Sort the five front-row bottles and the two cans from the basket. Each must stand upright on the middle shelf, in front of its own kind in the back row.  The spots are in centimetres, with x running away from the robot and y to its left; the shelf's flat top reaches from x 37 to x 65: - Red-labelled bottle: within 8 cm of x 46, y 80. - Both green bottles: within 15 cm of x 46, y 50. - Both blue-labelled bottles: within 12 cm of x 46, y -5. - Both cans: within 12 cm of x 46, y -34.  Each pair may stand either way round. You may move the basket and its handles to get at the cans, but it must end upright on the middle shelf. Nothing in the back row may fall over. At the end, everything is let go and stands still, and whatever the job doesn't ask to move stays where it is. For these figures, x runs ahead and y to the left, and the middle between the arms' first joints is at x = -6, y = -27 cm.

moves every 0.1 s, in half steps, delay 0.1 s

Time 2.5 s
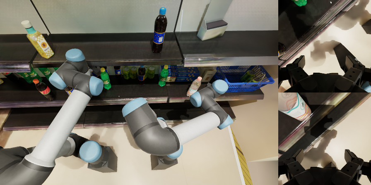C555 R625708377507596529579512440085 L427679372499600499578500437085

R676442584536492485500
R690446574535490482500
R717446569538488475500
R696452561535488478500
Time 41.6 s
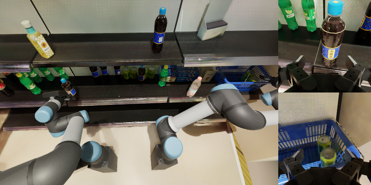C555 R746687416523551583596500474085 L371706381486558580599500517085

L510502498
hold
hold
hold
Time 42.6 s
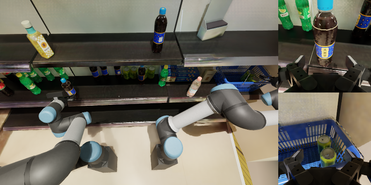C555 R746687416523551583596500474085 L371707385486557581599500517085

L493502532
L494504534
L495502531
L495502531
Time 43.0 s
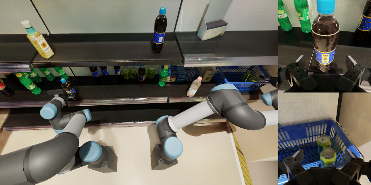C555 R746687416523551583596500474085 L370708390486557581599500517085

L496502533
L494504536
L496504533
L495502531
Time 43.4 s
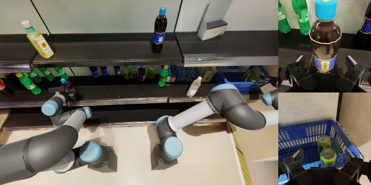C555 R746687416523551583596500474085 L369708396486557581599500517085

L495502531
L495502529
L495502527
L496500523
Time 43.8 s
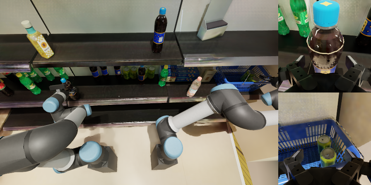C555 R746687416523551583596500474085 L368709400486557581599500517085

L499500514500500500460
L499500506500500500460
L500500502500500500460
L500500502500500500460
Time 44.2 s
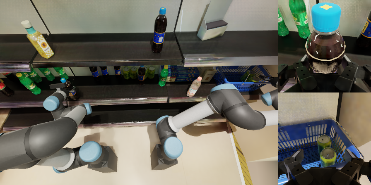C555 R746687416523551583596500474085 L368709402486557581599500517059

L500500502500500500460
L500500502500500500460
L500500502500500500460
hold
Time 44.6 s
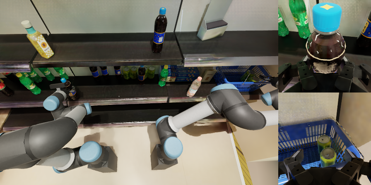C555 R746687416523551583596500474085 L368709402486557581599500517059

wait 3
L500464500
L500430500
L500434500
L500468500
L500496500
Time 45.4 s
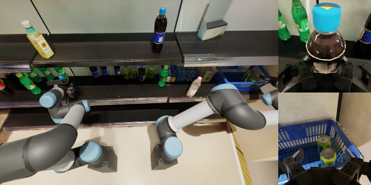C555 R746687416523551583596500474085 L368701402486558580599500517059

L500496500
L500496500
L500496498
hold
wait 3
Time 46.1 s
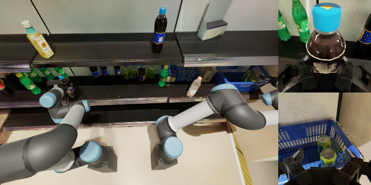C555 R746687416523551583596500474085 L368700402486558581599500517059

L526500518500506500490
L590504559500524500490
L673508605500544500490
L735514623500556500490
L742514605500554500490
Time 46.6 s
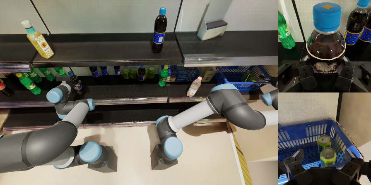C555 R746687416523551583596500474085 L393701417504557582600500495059

L682512565500538500490
L590504529500518500490
L524502508
hold
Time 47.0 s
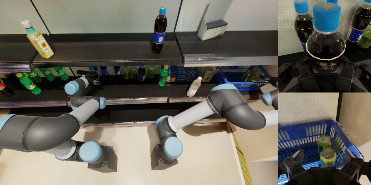C555 R746687416523551583596500474085 L416703425517558580598500479059

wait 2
L498512502
L498524502
L500534500
L500526498
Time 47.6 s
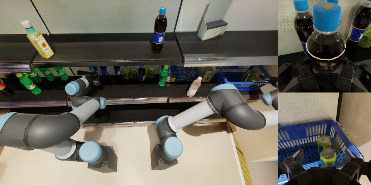C555 R746687416523551583596500474085 L416705425517557580598500479059

L500520498
L500516498
L500514498498500500526
L500510498498500500526
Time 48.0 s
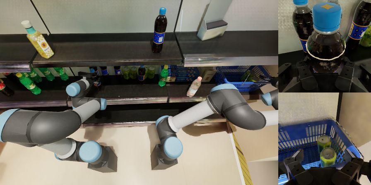C555 R746687416523551583596500474085 L416708425517557580598500479059

L500506498500500500526
L500504498500500500519
L500506498500500500508
L500508498
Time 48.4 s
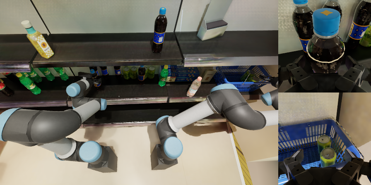C555 R746687416523551583596500474085 L416708425517557580598500479084

L500504498
hold
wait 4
L495482472
L488464445
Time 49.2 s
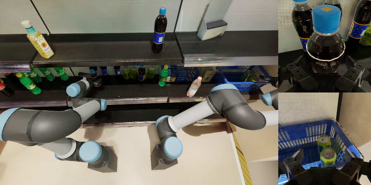C555 R746687416523551583596500474085 L415708424517557580598500479084

L484448422
L482446422
L484446422
L482446424
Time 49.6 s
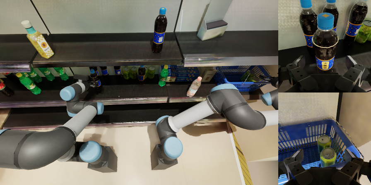C555 R746687416523551583596500474085 L412699410517557580598500479084

L484448422
L482448422
L484448422
L482448422
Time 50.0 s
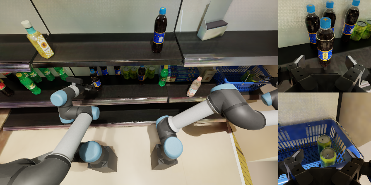C555 R746687416523551583596500474085 L409690396517557580598500479084

L489466451
L494484479
hold
hold
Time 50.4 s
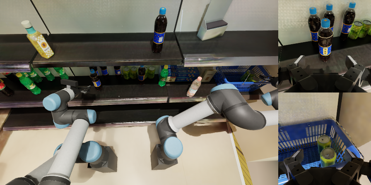C555 R746687416523551583596500474085 L408685390517557580598500479084

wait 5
L505500507
L521506527496502501500
L547514557
L578522586492502499500
L612528604492500499500
L644534612492500499500
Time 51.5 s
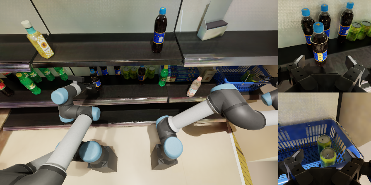C555 R746687416523551583596500474085 L420689403518560578598499478084

L676540611496500501500
L705546600498502502500
L726546580
L737548555502502502500
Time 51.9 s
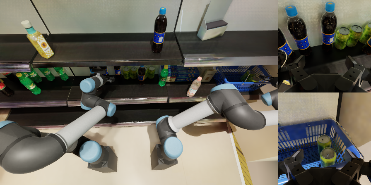C555 R746687416523551583596500474085 L454696421518562576597500477084

L735546529506502499500
L718544506508504499500
L687536489508504499500
L645528480506502499500
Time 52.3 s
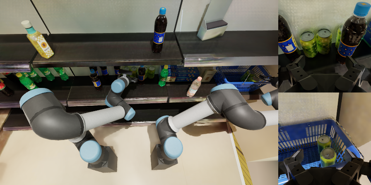C555 R746687416523551583596500474085 L493704424520559578597500475084

L593518483
L541510493
L512504498
hold
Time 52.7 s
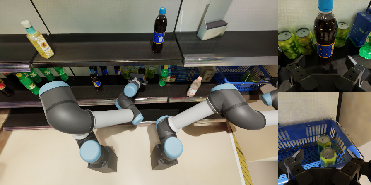C555 R746687416523551583596500474085 L505706422520558579597500475084

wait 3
L504504511
L506506523
L508508533
L505506528
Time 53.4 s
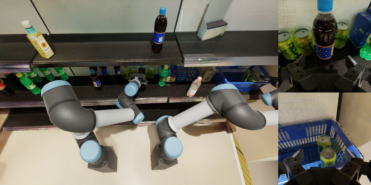C555 R746687416523551583596500474085 L506706425520558579597500475084

L507506527
L507504529
L508506533
L505504528
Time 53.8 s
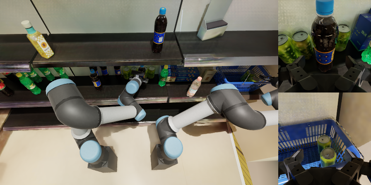C555 R746687416523551583596500474085 L507707430520558579597500475084

L505504528
L507504529
L508506535
L507504529
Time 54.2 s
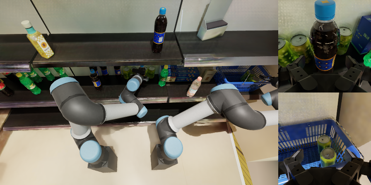C555 R746687416523551583596500474085 L509708435520558579597500475084

L505504530
L505504530
L506506533
L507504527
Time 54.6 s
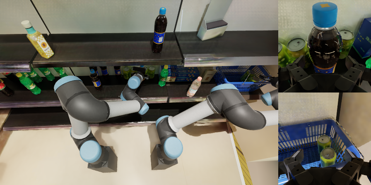C555 R746687416523551583596500474085 L510709441520558579597500475084

L503502518500500500460
L501502506500500500460
L498500502500500500460
L500502500500500500460
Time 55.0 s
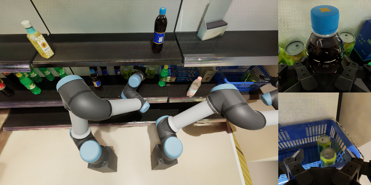C555 R746687416523551583596500474085 L510709443520558579597500475059

L498502500500500500460
L498502500500500500460
L498502500500500500460
hold
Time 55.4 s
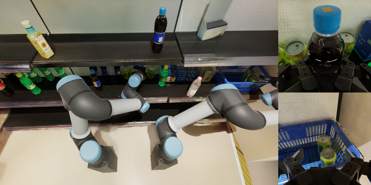C555 R746687416523551583596500474085 L510709443520557579597500475059

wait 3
L500488498
L499474496
L493460473
L488450453
L484446436
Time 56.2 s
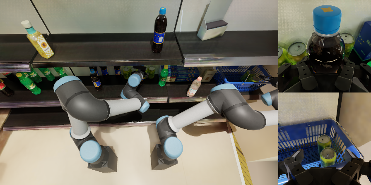C555 R746687416523551583596500474085 L509705439520558579597501475059

L486446435
L486446435
L484446436
L491462459
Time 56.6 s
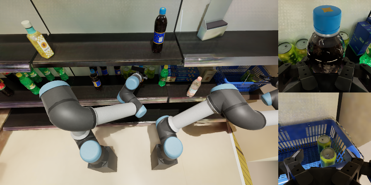C555 R746687416523551583596500474085 L506697427520558579597501475059

L496478480
L502490498
L502490498
L502490498
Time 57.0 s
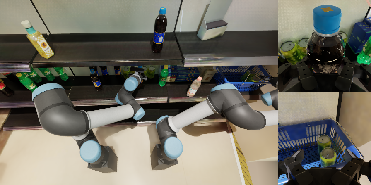C555 R746687416523551583596500474085 L506695425520558579597501475059

L500492500
L500494500
hold
hold
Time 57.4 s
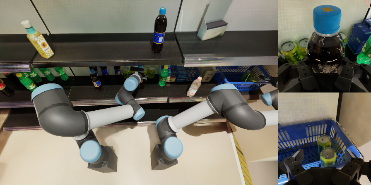C555 R746687416523551583596500474085 L506694425520558579597500475059

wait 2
L475504507
L412516520498498500490
L330532528498494500490
L270540523498492500490
L255542503500492500490
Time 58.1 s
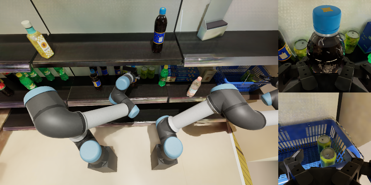C555 R746687416523551583596500474085 L482698429518558579598500478059

L282534486502494500490
L352522480
L430510486
L483504495
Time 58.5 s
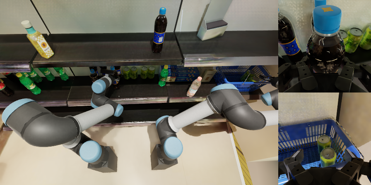C555 R746687416523551583596500474085 L452702427516558580598500481059

L500504498
L498504498
L498504498
L498504498
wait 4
L500514500
L500526500
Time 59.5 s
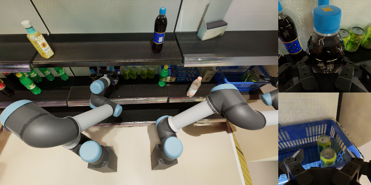C555 R746687416523551583596500474085 L452703426516557580598500481059

L500534500
L500524500
L500516500
L500512500
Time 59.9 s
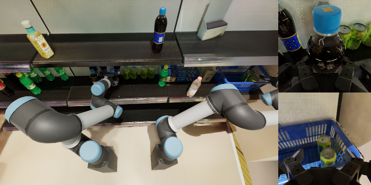C555 R746687416523551583596500474085 L452707426516557580598500481059

L500510500500500500526
L500506500500500500526
L500502500500500500526
L500502500500500500519
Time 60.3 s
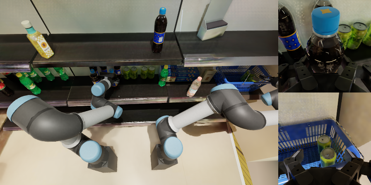C555 R746687416523551583596500474085 L452708426516557580598500481077

L500504500500500500507
hold
hold
hold
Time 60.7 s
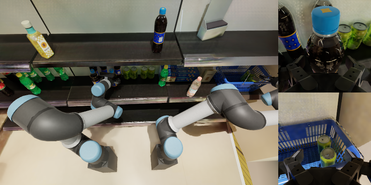C555 R746687416523551583596500474085 L452708426516557581598500481084

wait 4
L494480468
L489460439
L485442413
L485440415
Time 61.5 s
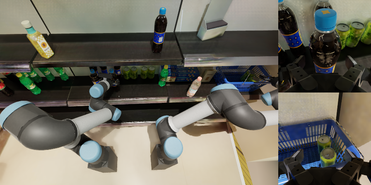C555 R746687416523551583596500474085 L450703418516557580598500481084

L485440413
L485440415
L490460445
L496480476
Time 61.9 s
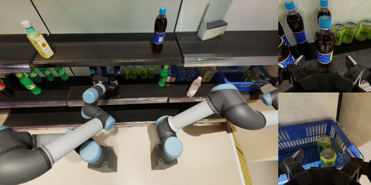C555 R746687416523551583596500474085 L447693403516557580598500481084

hold
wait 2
L513496506
L551490523500506500500
L606486548500514500500
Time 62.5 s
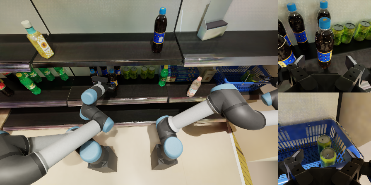C555 R746687416523551583596500474085 L450693404517557580598500480084

L663484568500524500500
L713492578500528500500
L749504573500532500500
L773524563500534500500
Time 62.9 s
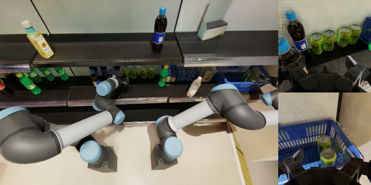C555 R746687416523551583596500474085 L484692417529557577594500465084

L778542546500534500500
L765558526500530500500
L733564507500526500500
L684560496500522500500
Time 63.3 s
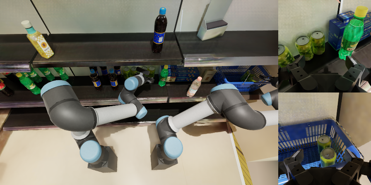C555 R746687416523551583596500474085 L531701423543558569585500447084

L619542493500514500500
L554518494500506500500
L516504499
hold
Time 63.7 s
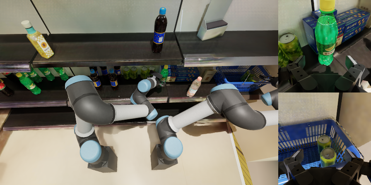C555 R746687416523551583596500474085 L545706422547558567582500442084

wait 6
L508502509
L515504518
L521506527
L516506522
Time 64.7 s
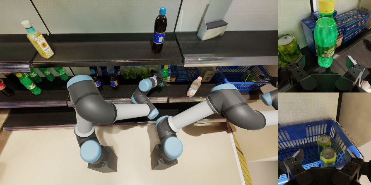C555 R746687416523551583596500474085 L548706424547557567582500442084

L514506524
L514508524
L519508527
L516508522
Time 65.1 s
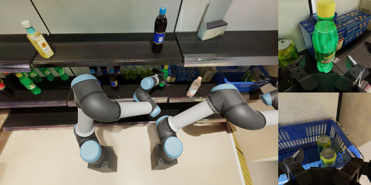C555 R746687416523551583596500474085 L551707429547557567582500442084

L514506522
L514506524
L517506527
L514506524
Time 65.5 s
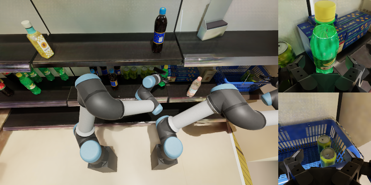C555 R746687416523551583596500474085 L554708433548557567582500442084

L514506524
L515506526
L517506529
L514506524
